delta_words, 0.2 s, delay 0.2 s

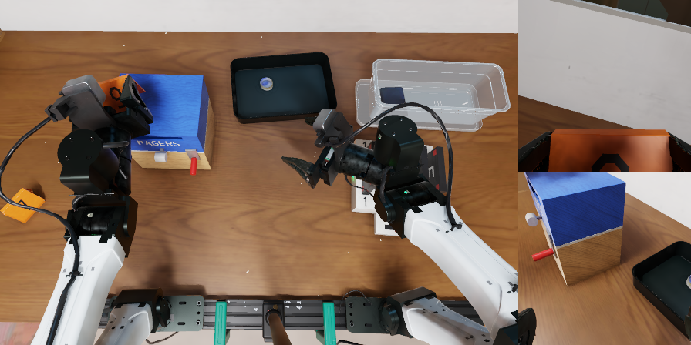R 78 581 261, -82 31 48, 50 0 86, 91. L -251 486 319, -15 6 99, 96 -21 16, 66. Camera 786, 0 95 32, 100 0 0

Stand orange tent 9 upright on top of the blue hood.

R right 0 tipaway 0 open 1 L right 36 down 22 away 3 tipaway 5 cw 9 tipleft 11 close 5
